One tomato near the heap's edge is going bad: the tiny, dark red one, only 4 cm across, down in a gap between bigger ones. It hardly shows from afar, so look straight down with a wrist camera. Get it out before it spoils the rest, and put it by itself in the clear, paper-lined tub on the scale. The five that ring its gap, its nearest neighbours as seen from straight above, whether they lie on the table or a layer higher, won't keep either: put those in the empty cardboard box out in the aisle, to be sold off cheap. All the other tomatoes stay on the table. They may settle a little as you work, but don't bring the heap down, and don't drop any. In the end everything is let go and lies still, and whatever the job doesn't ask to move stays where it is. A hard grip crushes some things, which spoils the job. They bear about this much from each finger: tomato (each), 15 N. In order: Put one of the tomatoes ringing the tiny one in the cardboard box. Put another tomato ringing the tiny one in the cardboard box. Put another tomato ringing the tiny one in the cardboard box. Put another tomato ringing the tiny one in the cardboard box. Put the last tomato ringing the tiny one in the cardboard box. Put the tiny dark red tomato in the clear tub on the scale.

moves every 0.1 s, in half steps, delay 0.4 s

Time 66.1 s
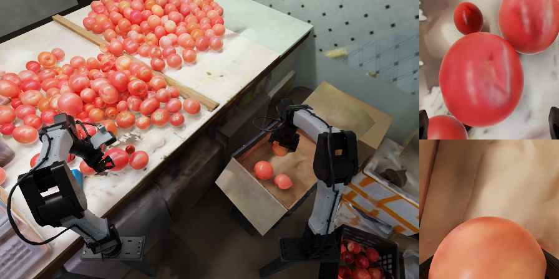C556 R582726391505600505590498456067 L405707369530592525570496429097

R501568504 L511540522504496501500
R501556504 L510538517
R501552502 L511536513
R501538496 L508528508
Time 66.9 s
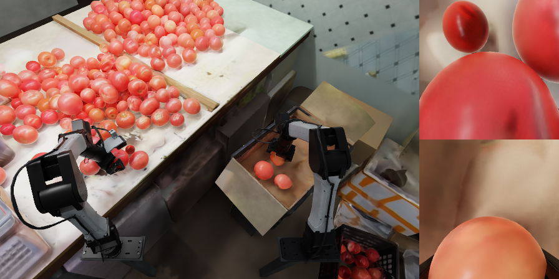C556 R584745392505600507590499457067 L408720375530592527571498429097

R502514486498496501522 L504512499500498500495
R502512486498498501512 L504510499500498500495
R501508490 L502504501502500501495
R499502496 L500502500502500501495
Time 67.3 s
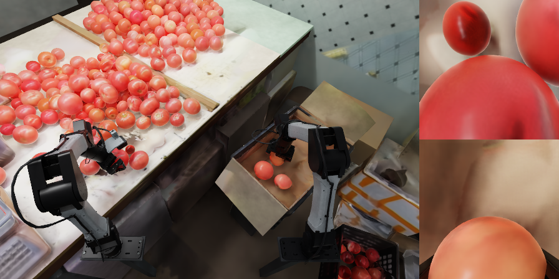C556 R583745393505600508590499457072 L408721375529592527571498430097

L499500502502500501495
L499498502502500501495
L499498502502500501495
L498498501502500501495
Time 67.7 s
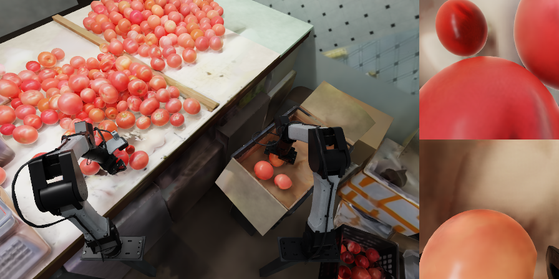C556 R584747391505600507591498458088 L409722374529592527571498430089

R498482499 L498482501502500501508
R500466500 L499464502
R500444500 L499444502
R499424504 L499424502
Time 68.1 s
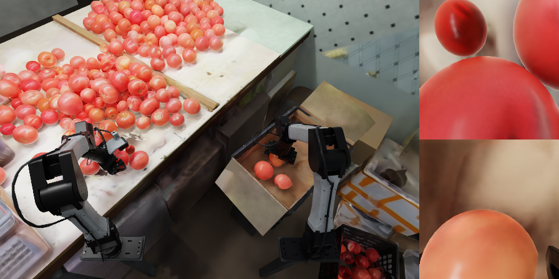C556 R584747391504600507591499458088 L409722374529592527571498430087

R499410512 L501410504
R500410516 L502400509509502498500
R499434510 L504416509509502498500
R501458502 L505436505507502498500
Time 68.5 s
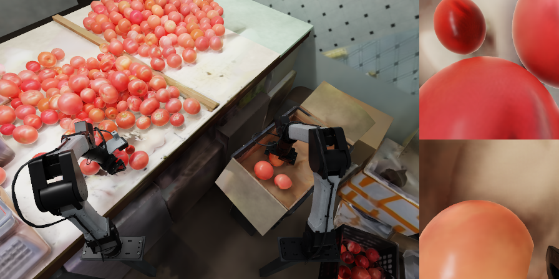C556 R584745389504600504591498458088 L409721373529593524572496430087

R501474498 L508452502507502498500
R499476502 L508456502507502498500
R500476506 L506456508509502498500
R500476508 L504456509511502499500
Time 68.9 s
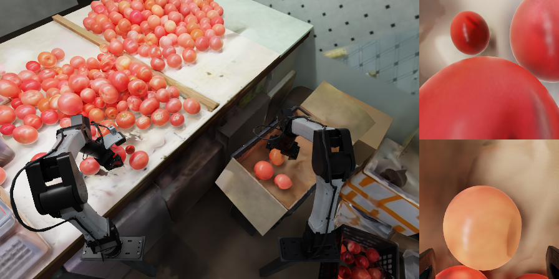C556 R584736391504600507591499458088 L408714375528593525572497430087

R499478510 L503458511511500499500
R499480510 L504468509509502498500
R500488506 L507484506505502497500
R499496502 L506498502
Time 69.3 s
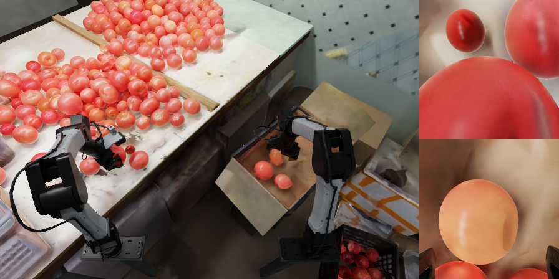C556 R584736390504600505591498458088 L408712374528593524572496430087

L506504500
L504504501
L504504501
L502504501
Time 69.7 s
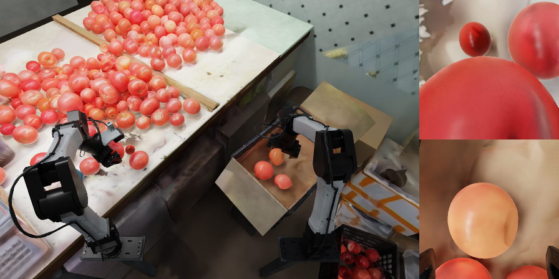C556 R584733391504600507591500458088 L408708375528592527572499430087

L500504500
L500506500
L500506500
L500504500
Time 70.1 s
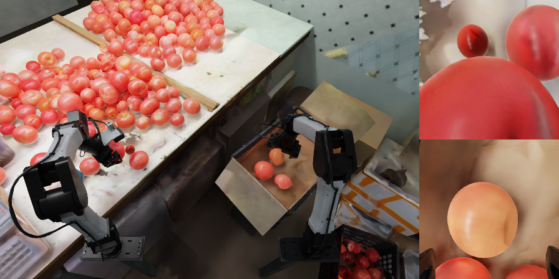C556 R584733391504600507591500458088 L409708375529592528572499430087

L500504500
R490484499500496506510 L510484501501502498500
R480466499501494511510 L520462501502506494500
R466446497501492519505 L540446505505510491500
R455428496502490523500 L556432509508516488500
R448422492503486528500 L572436509509520484500
R441424488502484530500 L581442505510520480500
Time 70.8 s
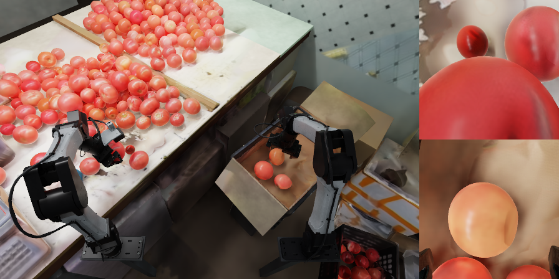C556 R583732392503600507591500458095 L409708375529592527571498430087

R434432482499482533500 L586452503510520478500
R429438481498482537500 L588460503510520478500
R424440482500480539500 L589466508512520478500
R420440481501480542500 L591470510513520476500
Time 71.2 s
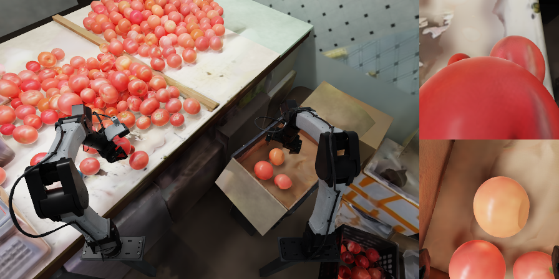C556 R579723393494599510591509461098 L417701377537589527565496424087

R415440483503478544500 L589476514515520475500
R411440484504476547500 L589482516513520475500
R409444486506476547500 L589490514513520475500
R407446485505476549500 L591494514511520474500
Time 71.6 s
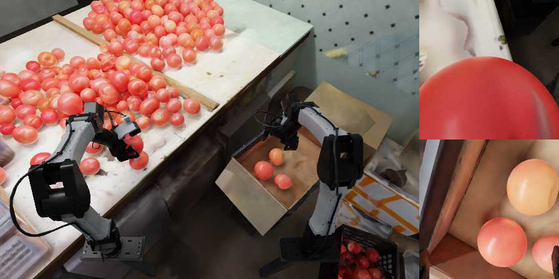C556 R570713391476597510591525468098 L433698377549584524553493415087

R403448484507476552500 L593500515509520473500
R402448488509476552500 L592502519509520473500
R399450489510476555500 L592502521510520472500
R399452491510474555500 L592500519510520472500
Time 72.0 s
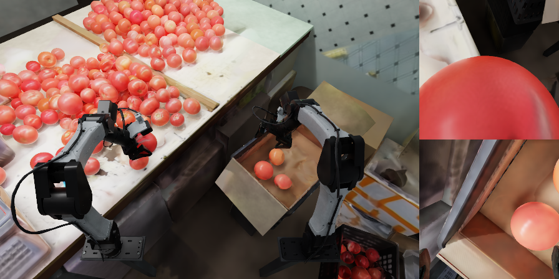C556 R559707390457590507587543476098 L446696378560577522542494409087

R399456489510474556500 L592498519510520472500
R400462487510474556500 L594496519510522472500
R400468485508476556500 L594496519510522472500
R401474484506476555500 L594494521512522470500
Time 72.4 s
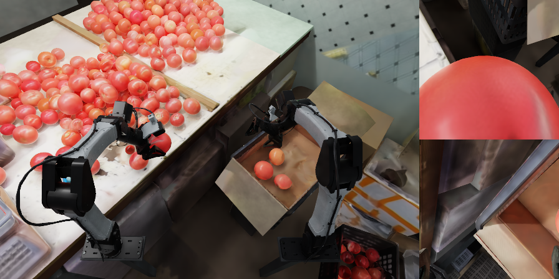C556 R546701389438579505577561484098 L460697379569570517530494405087

R402474486504476555500 L593488523514522471500
R406476489502476552500 L593480525516520471500
R432488492500482539500 L568476523513514475500
R441498490497488528500 L564472525512510480500
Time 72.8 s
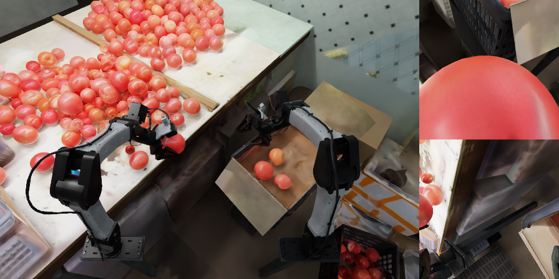C556 R533696387422563501562578495098 L473700380577563510518493402087

R447502490495492519500 L559468526511506482500
R447502490494494515500 L561472529510504486500
R455504490494494513500 L549476526509502488500
R463506492495494511500 L544478522507502489500
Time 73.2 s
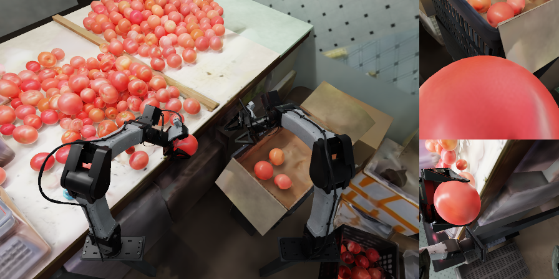C556 R522691387412548497548588503098 L485702380583556504509494401087

R469508494495496509500 L537480524506500491500
R471510492494496507500 L534480526508498492500
R471512492494496507500 L533480525510498492500
R473512493495496505500 L531480523510498492500
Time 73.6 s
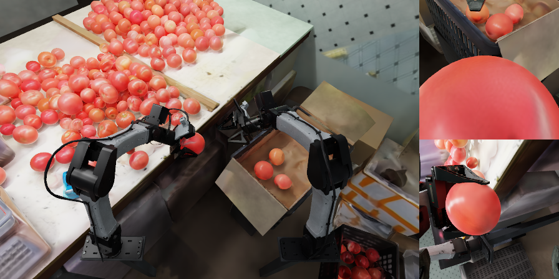C556 R516689386411545496544590503098 L491701381584554503507495400087

R474512495497496505500 L530484527510498494500
R474514497497496503500 L528486528509498496500
R480514499 L523486529509496496500
R485516500 L517484528511496497500
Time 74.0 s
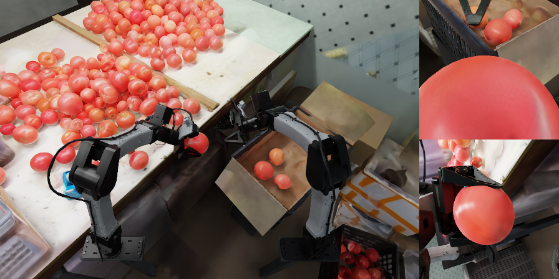C556 R513688386410543495543590502098 L494700381585553503507494400087

R489516503 L511482528512496495500
R490516506 L509482527511496497500
R491516504 L509484527511496497500
R491516504 L509484527511496497500
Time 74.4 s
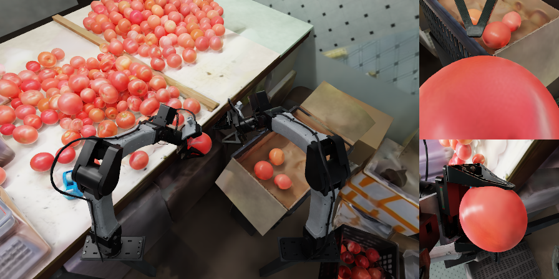C556 R511688385410543494543590502098 L497701381585552502507493400087

R491514502 L508486525511498497500
R494508500 L506490516509498498500
R496502499 L504496509
hold
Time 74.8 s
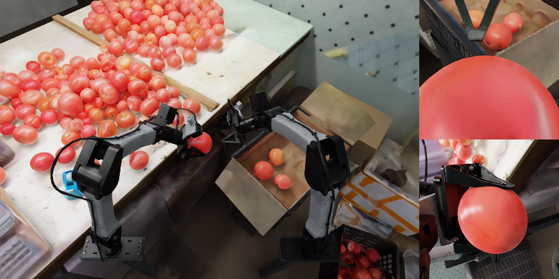C556 R511688385410543494543590502098 L497700382585552503507494400087

R499498498
R499498496
hold
hold
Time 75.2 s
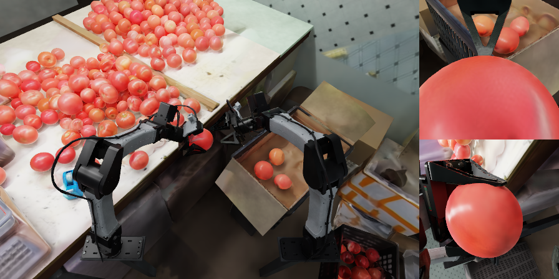C556 R510690386410543494543590502098 L498699385586551506508498400087

hold
hold
R478508496
R456516492
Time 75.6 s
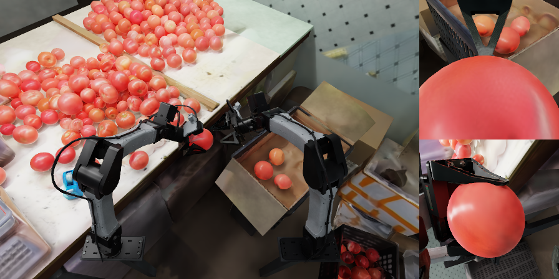C556 R510690385410542493542591502098 L498699385586551506508498400087

R438526492
R437534495
R453536506501506496500
R465532513501508496500
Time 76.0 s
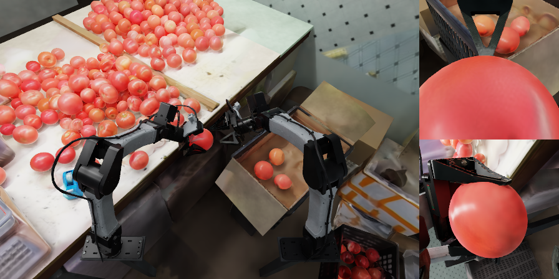C556 R507689384409541492541591503098 L498699385586551506508498400087

R472524513503508497500
R476520512503508497500
R482514512505508497500
R485512510505506497500
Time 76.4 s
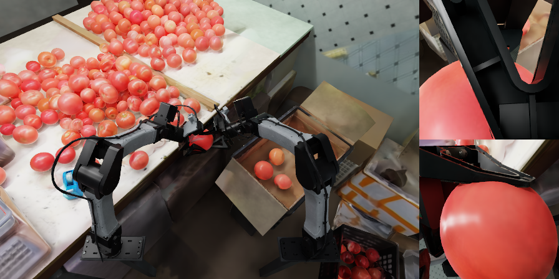C556 R497693382409540489540591502098 L498699385586551507509498400087

R483512510504506499500
R481514507504504499500
R479512507504504499500
R481512507505504497500
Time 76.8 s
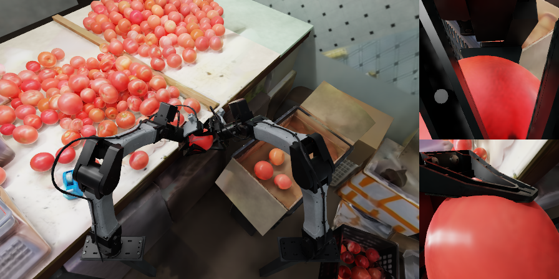C556 R494695382409541491541591501098 L498699385586551507509499400087

R489510509505504497495
R494506513505506497495
R496502514505506497495
R498500514507506498495
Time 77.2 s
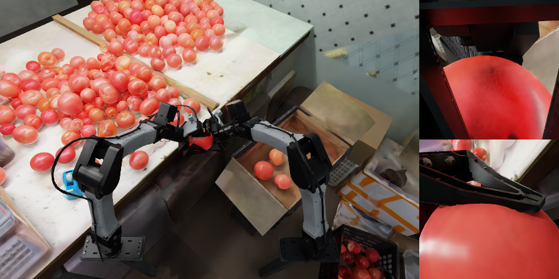C556 R492697382409541490541591501098 L498699385586551507509499400087

R498500514506504500495
R498500514506504500495
R498500514506504500495
R499498512506504500495
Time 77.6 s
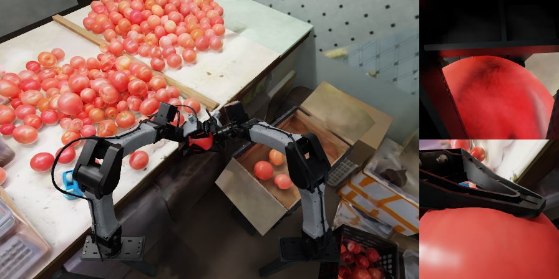C556 R491698381409541490541591500091 L498699385586551507509499400087

R499498512506504500508
R499498510506504500500
R499498510
R500498508 L501500496
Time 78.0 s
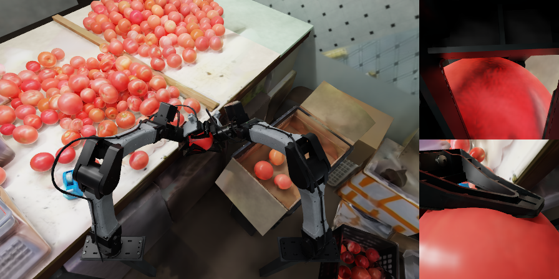C556 R491698382409541490541591500089 L498699385586551507509499400087

R500498506 L502500494
R500498506 L502498494
R501498504 L502500492
R501498504 L502500492
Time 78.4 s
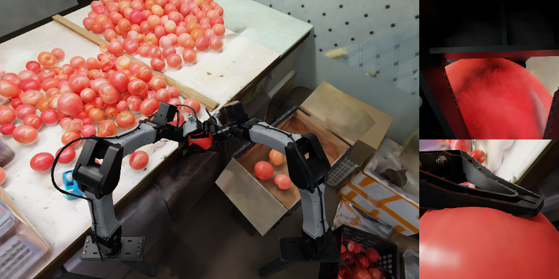C556 R491698382409541491542591501090 L498699386586551508509499400087

R501498504 L502500492
R501498504 L502500492
R501498504 L502500492
L502500492
L502500492
L502500492
L502500494496502499514
L502500494496502499511
L502500494498502499507
R502494494497496503500 L502500494
R502494492497496503500 L502502494
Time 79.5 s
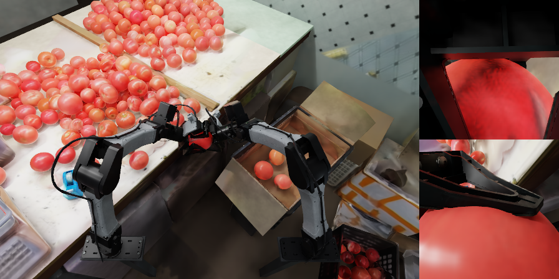C556 R490698383410542493542591502090 L497699386585551508510499400091

R502494492497496503500 L502502494
R524494494497496503500 L485498494
R549496497498496501500 L471496494
R575498499499494496500 L453496491499498502500
R596498505502498486500 L435494495499494504500
R611494509504500476500 L419496493496486507495
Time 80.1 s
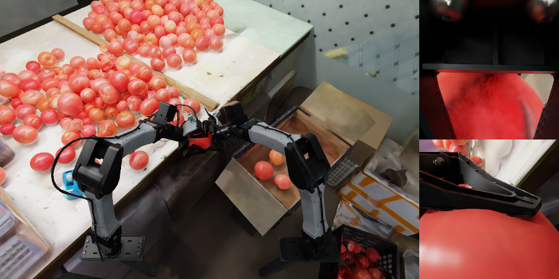C556 R490698383410543495543590503090 L498699385586551507509498400098

R616488509510500472500 L411506492492480512495
R607474496514494471500 L411524492488472520495
R585458475516484473500 L409538500487464525495
R574450462516478473500 L406548504483458531495
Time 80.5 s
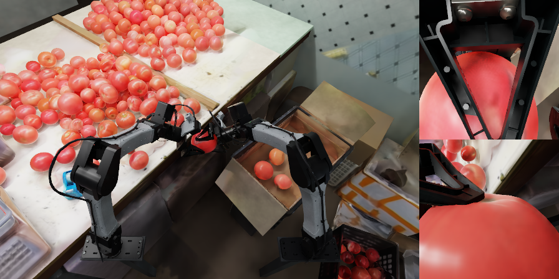C556 R498702383411545490545589504090 L496696383587548505506499400097

R576446458514478473500 L402550509483452533500
R581448460514480473500 L401550513484448537500
R590450464512482472500 L399554512484446537500
R592454465510484472500 L397554514481444538500
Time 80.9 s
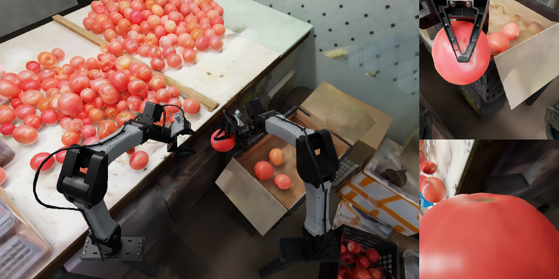C556 R517709388423563495563577507090 L486691378587548507511495401089

R589456464510484472500 L395556513481444538500
R585456461510482472500 L393556513481444538500
R584456458508482471500 L392556510481444538500
R585456461508484471500 L390556508479444538500
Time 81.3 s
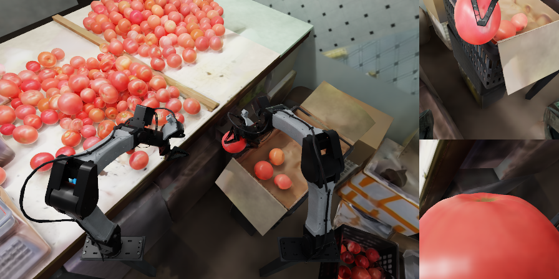C556 R531710387435576495574565516090 L478691376582555516525491404089

R587458461508484471500 L389554505479444538500
R587460461508486469500 L387554503479444540500
R588464459506486469500 L388556501479444540500
R589470454504486468500 L386554500479444540500
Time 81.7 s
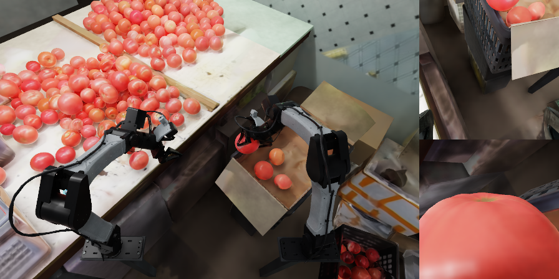C556 R545711387449586496583550524090 L470692375574562525541488409089

R590478450501486467500 L385556498479444540500
R591482448499486465500 L383554497479442540500
R590482450499488465500 L382552493479444540500
R590480452501488465500 L380552492479444538500
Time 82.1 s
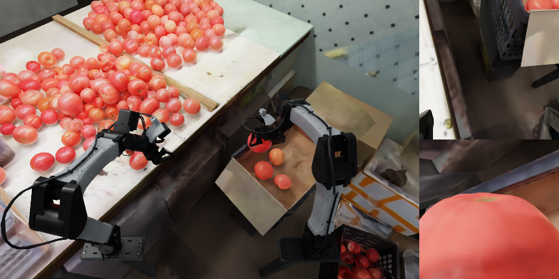C556 R558710388463593503589534532090 L462693373564570532555486418089

R591478454503488466500 L380550490479444540500
R592478459503488466500 L381550487479444540500
R589480462504488470500 L382548485479446540500
R561478465500490477500 L397544489482454535500
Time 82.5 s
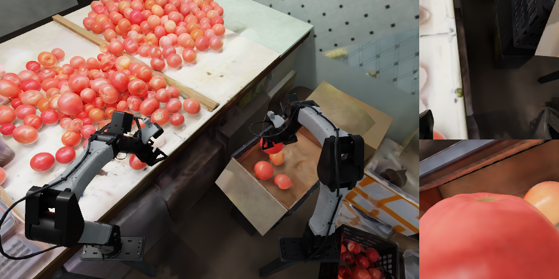C556 R572713387480598505592517536090 L453694372553577536569486429089

R553478465497492487500 L399544489482456535500
R544476466496494493500 L404542488483458533500
R543478464495494497500 L403540490485458533500
R536476460494496498500 L411534492487462532500
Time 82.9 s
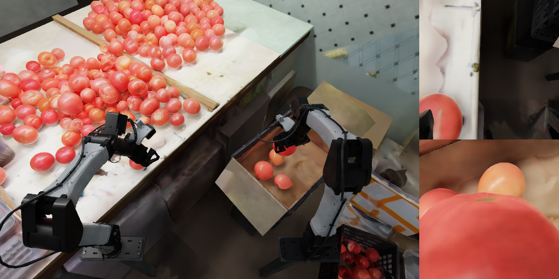C556 R586714386494599508592502540090 L444695370541583539580488441089

R527476460494496498500 L417532492488466530500
R517476461494496500500 L419532493490468528500
R512474462494496500500 L421528493490470528500
R512472462494498500500 L423528494491472527500
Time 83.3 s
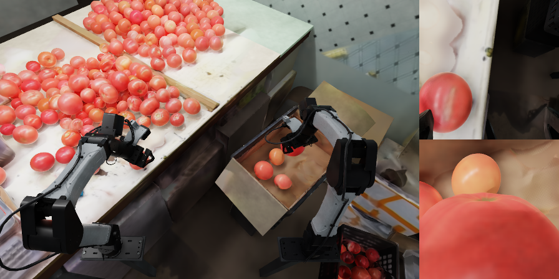C556 R593714386496599509591500541090 L440697369535586538585489448089

R512474462494498500500 L425528494491472527500
R510474461492498500500 L425526494493472527500
R510476461492498500500 L427526495493472527500
R504476462491498502500 L429526495493474527500
